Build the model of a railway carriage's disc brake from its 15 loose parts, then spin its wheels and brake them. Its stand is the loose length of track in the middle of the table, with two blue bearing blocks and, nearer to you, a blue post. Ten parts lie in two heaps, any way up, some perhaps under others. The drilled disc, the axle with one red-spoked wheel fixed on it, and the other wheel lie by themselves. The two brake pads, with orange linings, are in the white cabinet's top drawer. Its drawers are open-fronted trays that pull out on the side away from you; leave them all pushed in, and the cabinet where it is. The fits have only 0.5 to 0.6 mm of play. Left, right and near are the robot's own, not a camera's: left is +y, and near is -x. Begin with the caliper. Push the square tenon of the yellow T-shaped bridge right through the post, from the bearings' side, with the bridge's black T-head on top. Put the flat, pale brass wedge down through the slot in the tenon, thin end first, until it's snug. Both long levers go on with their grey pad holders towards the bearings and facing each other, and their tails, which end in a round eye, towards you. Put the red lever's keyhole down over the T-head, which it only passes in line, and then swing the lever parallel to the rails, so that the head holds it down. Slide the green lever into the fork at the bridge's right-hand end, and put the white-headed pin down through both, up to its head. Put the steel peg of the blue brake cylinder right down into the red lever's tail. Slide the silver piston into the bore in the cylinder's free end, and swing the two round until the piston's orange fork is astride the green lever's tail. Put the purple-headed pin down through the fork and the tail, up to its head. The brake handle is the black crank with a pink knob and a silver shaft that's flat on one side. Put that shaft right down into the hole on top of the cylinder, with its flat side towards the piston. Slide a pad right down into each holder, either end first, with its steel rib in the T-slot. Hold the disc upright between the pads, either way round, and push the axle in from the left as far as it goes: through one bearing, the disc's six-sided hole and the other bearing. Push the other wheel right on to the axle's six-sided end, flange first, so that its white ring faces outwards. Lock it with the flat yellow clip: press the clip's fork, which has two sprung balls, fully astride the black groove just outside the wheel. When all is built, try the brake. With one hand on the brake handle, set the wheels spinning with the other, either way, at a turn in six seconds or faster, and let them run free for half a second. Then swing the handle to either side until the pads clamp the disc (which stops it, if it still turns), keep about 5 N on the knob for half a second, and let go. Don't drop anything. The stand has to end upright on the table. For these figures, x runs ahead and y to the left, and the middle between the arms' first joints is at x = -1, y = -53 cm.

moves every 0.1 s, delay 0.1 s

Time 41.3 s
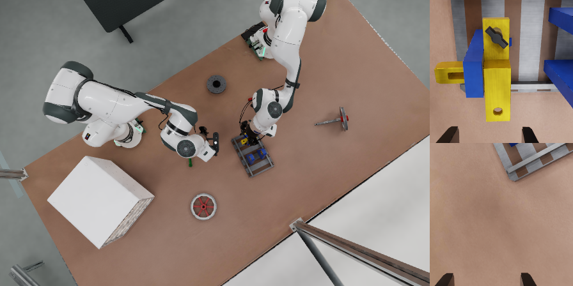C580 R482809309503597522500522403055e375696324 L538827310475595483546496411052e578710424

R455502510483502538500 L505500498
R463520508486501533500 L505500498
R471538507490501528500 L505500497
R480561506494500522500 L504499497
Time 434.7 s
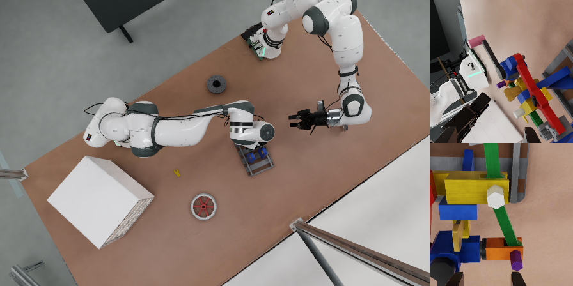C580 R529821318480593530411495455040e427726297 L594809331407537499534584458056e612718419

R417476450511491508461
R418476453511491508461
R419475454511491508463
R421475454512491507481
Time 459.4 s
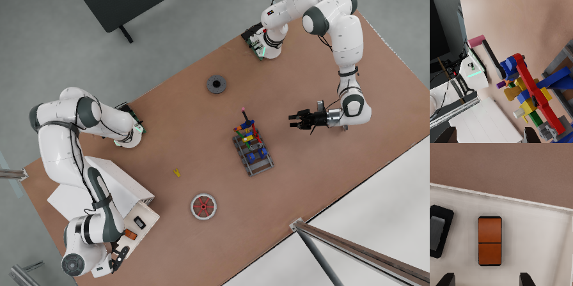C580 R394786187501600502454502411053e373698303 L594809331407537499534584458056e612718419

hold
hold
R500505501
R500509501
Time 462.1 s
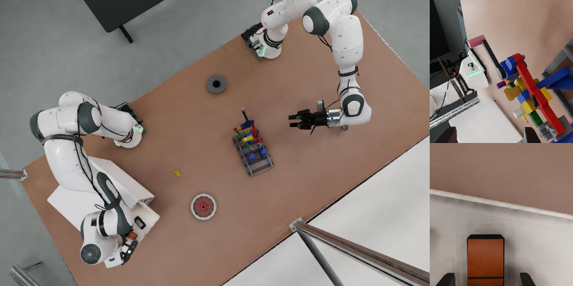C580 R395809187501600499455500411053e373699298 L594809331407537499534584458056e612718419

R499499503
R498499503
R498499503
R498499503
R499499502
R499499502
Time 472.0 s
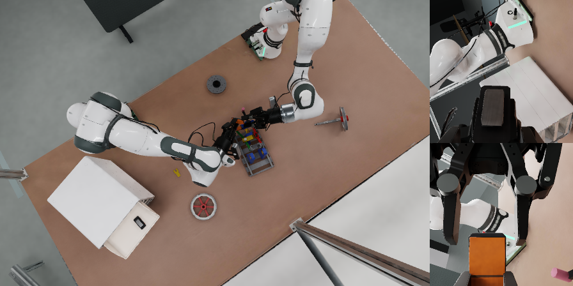C580 R524787326545526585529586459028e398704299 L531783322404525484529587461050e590704434

L500503502
L500501502
L501499502
L501498502
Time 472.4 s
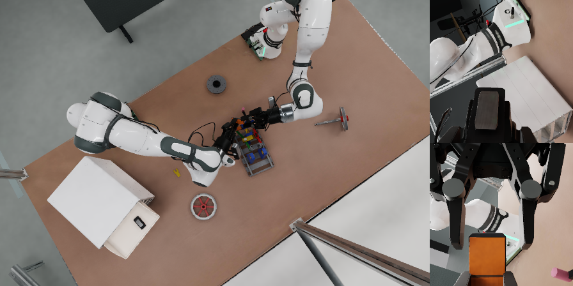C580 R524787326545526585529586459028e398704299 L530784322405525484530588462050e590704434

L501498502
L501498502
L501498502
L501498502
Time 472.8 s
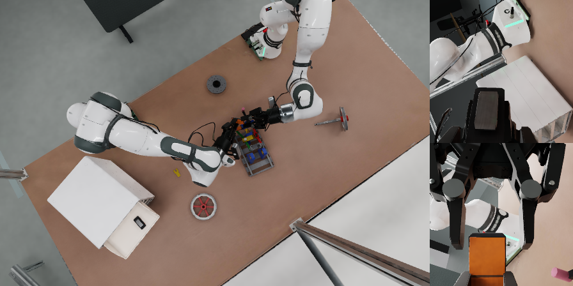C580 R524787326545526585529586459028e398704299 L530784322405525483530587461050e590704435

L501498502
L501498501
hold
hold
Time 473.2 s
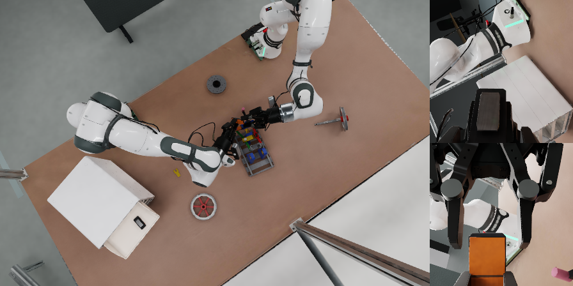C580 R524787326545525585529586459028e397704299 L530784322405525483530587461050e590703435

hold
hold
hold
L501500500500500500460
L501500500500500500460
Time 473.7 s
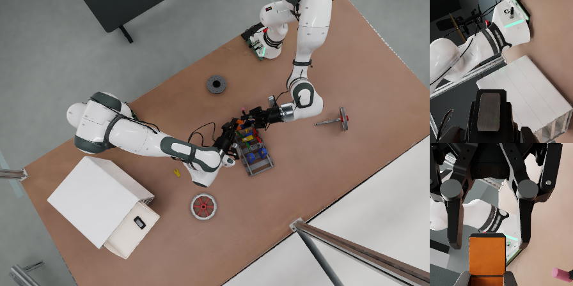C580 R524787326545525585529586459028e397704299 L530783322405525483530587461041e590703435

L501500500500500500460
L501501500500500500468
L501501500500500500470
L501501500500500500470
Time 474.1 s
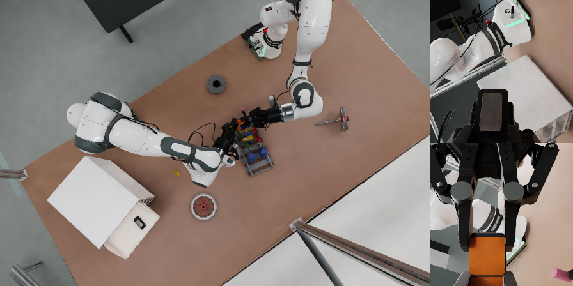C580 R524787325545526585529586459028e397704299 L530783322405525483530587461030e590703435

L501501500500500500470
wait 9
R500500501500500500522
R500500501500500500522
R500499501500500500522
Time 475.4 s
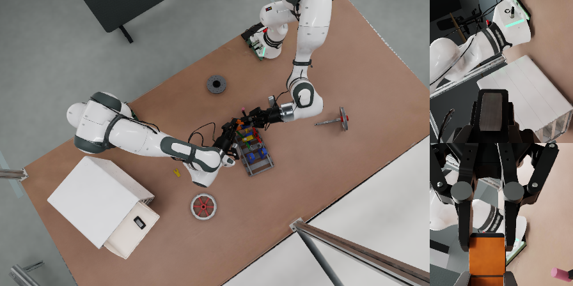C580 R524787326545525586529587459043e398704299 L531784322405525483530587461030e590703435

R500499499500500500512
R499499495 L496498499
R498499493 L495497499
R494498487 L495497499
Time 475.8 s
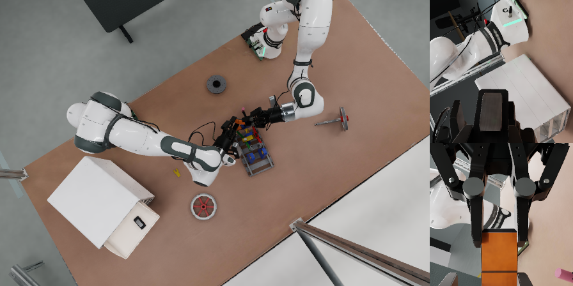C580 R524786326545525586530586460049e397704299 L532784322405525482530587461030e590703435

R491497482 L495497499
R486495472 L497500497498501498490
R481494465498501501500 L501503495496501496490
R482501458494503500500 L510512489490503487490
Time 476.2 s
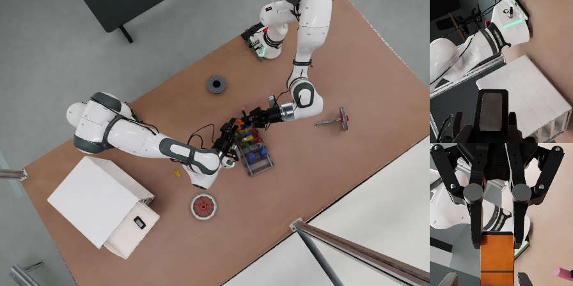C580 R521784320545525586530586459049e396704299 L531784322405526482531585458030e590703435

R485509454490504499500 L518522484485504480490
R495529455482506497500 L528534477479508469490
R504546457475508495500 L535541471474511462490
R515564459467509493500 L539546466472515458490
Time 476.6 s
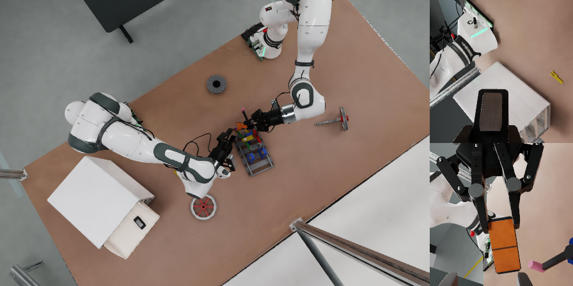C580 R522791306552537577529577444049e395703299 L539794317416551480551561439030e589703435

R519576462463510493500 L541548463472518457490
R520576468464508494500 L540549462475520458490
R520573473467507494500 L539549462478521459490
R516558478476505495500 L532544466483519466490
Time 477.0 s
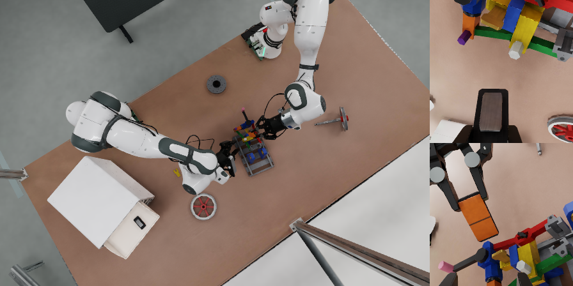C580 R528810296561558555527550417049e398704299 L551806308442578477555518419030e588705432

R513546482483504496500 L526538471488517473490
R508531487491503497500 L518532479493512483490
R506519490495503497500 L513529484496507489490
R505510493498502497500 L510527488498504494490
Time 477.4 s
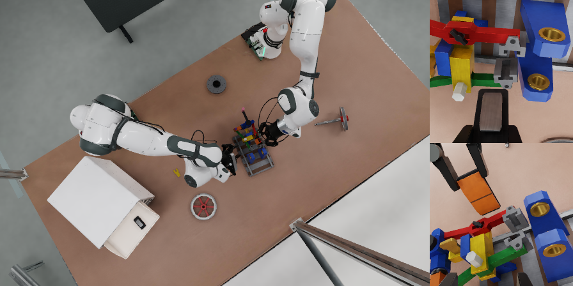C580 R529818294562562547526540412049e401706297 L555814304453585476548502412030e587707427

R505507495499502498500 L508527491499502496490
R505507495499502498500 L507523492500502497490
R505507496 L505519493500501497490
R504507497 L504513493
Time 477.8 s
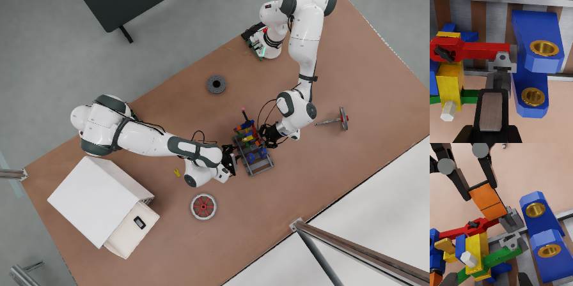C580 R530818293563562546526539412049e402706297 L556819304454586477547501412030e587709425

R503506498 L504509493
R502503498 L504507494
R501501497 L505506494
R500499498 L504506494
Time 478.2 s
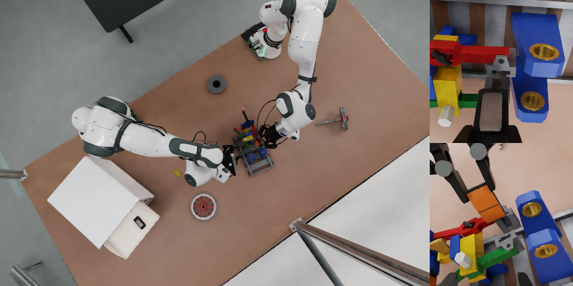C580 R530820293564562546526539412049e403707296 L556820303455586476547500412030e587709424

R499498499 L503505495
R499498501 L501503496
R499499501 L500501498
R499499501
